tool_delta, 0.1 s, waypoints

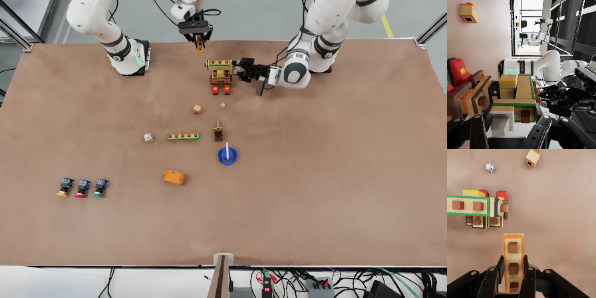R -126 732 781, 3 100 -2, -100 3 -6, 31. L 28 787 693, -97 0 25, -1 -100 -1, 63. Camera 928, -2 94 33, 100 2 0

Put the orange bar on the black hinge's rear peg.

R485455497498496503469 L501500500499499500460
